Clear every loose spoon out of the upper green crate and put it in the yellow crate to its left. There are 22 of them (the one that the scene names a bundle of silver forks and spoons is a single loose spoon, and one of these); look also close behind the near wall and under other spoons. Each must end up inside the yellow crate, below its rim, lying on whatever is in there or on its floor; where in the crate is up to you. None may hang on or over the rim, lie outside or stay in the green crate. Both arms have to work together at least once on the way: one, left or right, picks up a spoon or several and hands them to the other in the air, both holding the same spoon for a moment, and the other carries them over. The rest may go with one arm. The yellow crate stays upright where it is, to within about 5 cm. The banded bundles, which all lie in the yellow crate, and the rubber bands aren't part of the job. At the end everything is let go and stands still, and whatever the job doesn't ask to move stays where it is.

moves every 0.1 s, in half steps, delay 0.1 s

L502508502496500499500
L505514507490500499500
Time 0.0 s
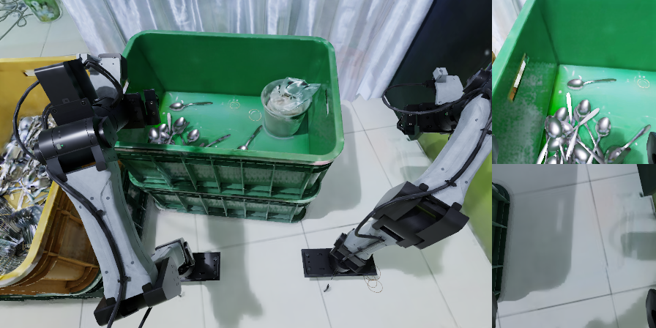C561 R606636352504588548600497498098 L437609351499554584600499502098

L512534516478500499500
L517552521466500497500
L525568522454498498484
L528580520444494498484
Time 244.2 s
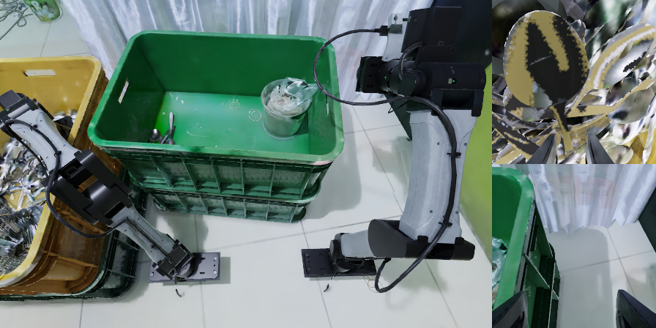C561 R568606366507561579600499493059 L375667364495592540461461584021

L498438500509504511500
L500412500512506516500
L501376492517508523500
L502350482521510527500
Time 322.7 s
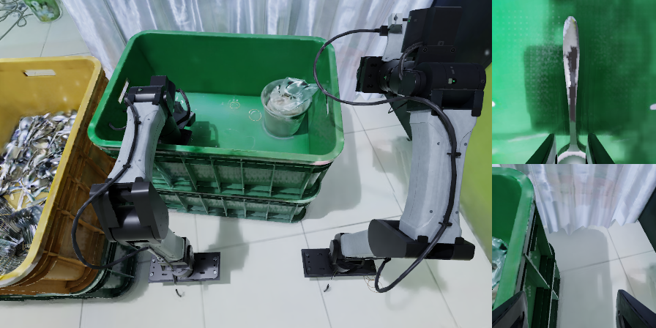C561 R569606366507561579600499493059 L447670352500600508596502471021

L498538498482500500500
L498534498484498500500
L499530496486498500500
L499528494488500500500
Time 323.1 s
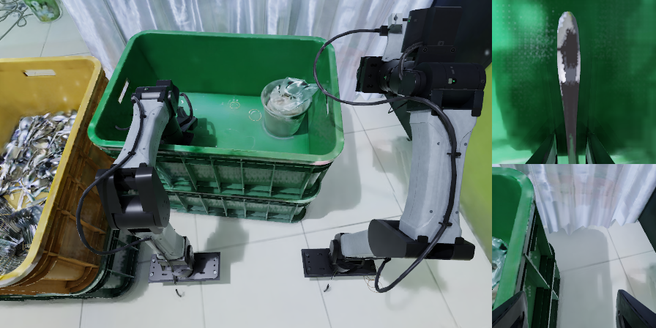C561 R569606366507561579600499493059 L447675352500600500596500471021

L499520494490500501500
L499520494490500501500
L499520494490500501478
L499520494490500501478
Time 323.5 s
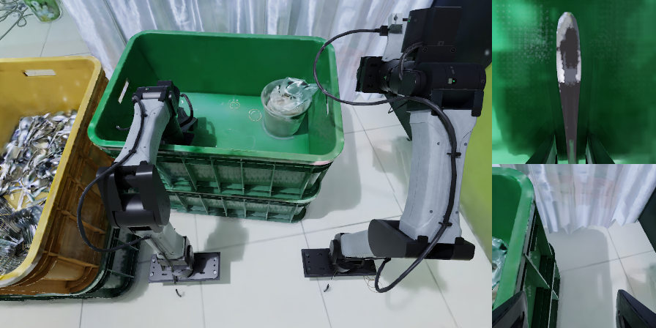C561 R569606366507561579600499493059 L447676353500600500596500471014

L499514492490500501493
L501512492492500501496
L499500492496500501500
L499488494502498500495
L499470496510498501496
L498450498518500500495
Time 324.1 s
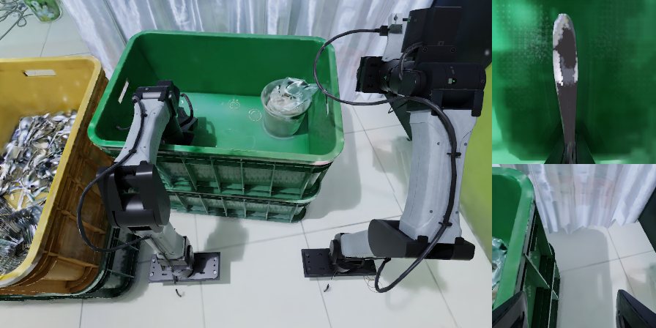C561 R569606366507561579600499493059 L447675353500600500596500471005

L499420506530500502496
L498400514538500501496
L499388522542500502496
L497388520540498501496
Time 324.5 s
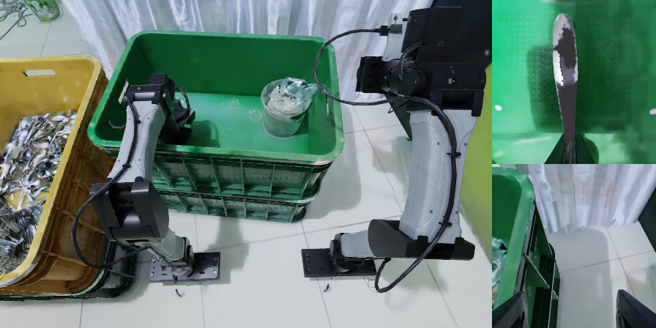C561 R569606366507561579600499493059 L447665354500599515596505471005

L498406514532500500496
L499422506526500502496
L500446500518500500496
L501462496512500502495
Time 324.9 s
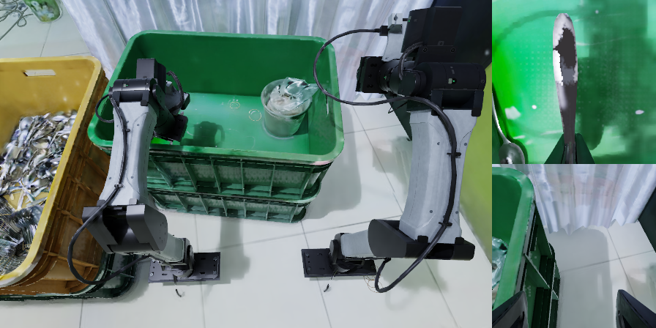C561 R569606366507561579600499493059 L447652357500595532596510472005

L499472496508498501496
L498478498
L498482498
L498482498
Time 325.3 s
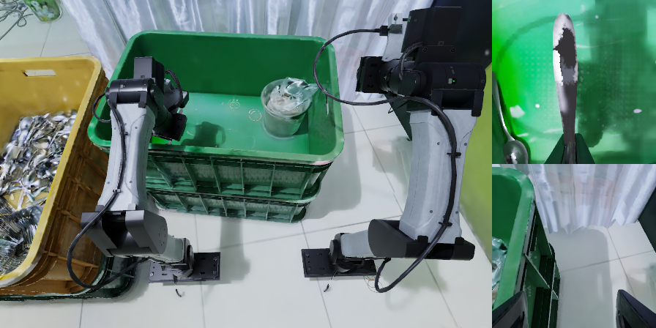C561 R569606366507561579600499493059 L447650357500594534596510472005

L498482500
L498484500
L498488498
L498496498
hold
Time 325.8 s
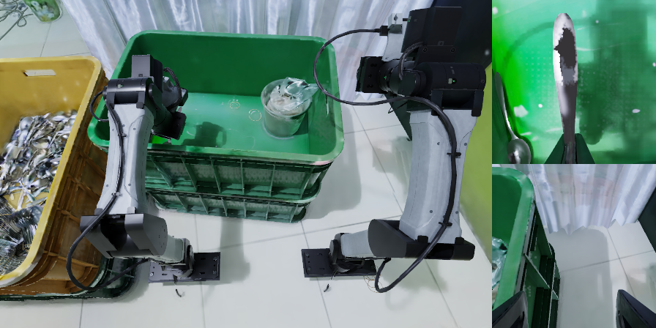C561 R569606366507561579600499493059 L447648357500593536596511473005

hold
hold
L495488503504498499495
L493476507508494499495
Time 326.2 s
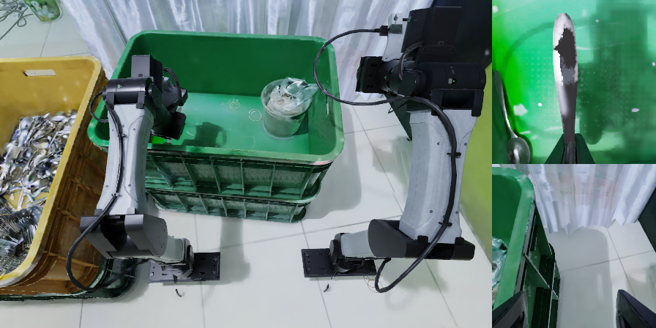C561 R569606366507561579600499493059 L447647357500593536596511473005

L481448509516484498495
L472426510523476497495
L449398503531466494495
L432382497537458495496
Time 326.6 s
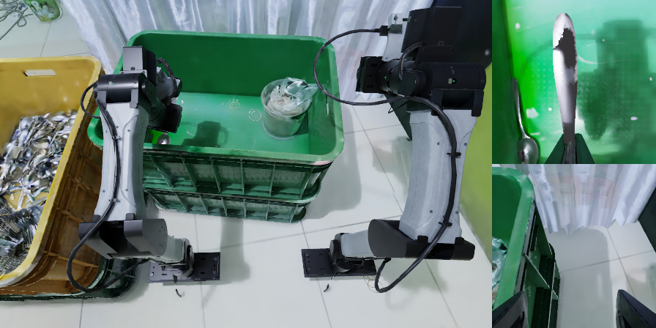C561 R569606366507561579600499493059 L445638359498589546597512481005

L417374487541454493495
L414374482541456493495
L406380477541456493496
L404386479539456493495
